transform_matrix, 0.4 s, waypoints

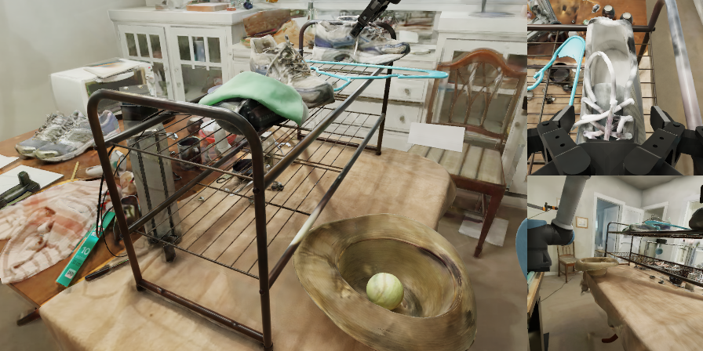R 611 -503 393, 57 1 -82, 5 -100 2, 85. Camera 279 522 553, 47 -73 -50, -85 -52 -3
matrix: 0.818 0.049 0.573 0.611 0.049 -0.999 0.014 -0.503 0.573 0.016 -0.820 0.393; gripper: 0.085

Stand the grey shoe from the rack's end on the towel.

matrix: 0.817 0.049 0.575 0.612 0.045 -0.999 0.022 -0.501 0.575 0.008 -0.818 0.392; gripper: 0.081
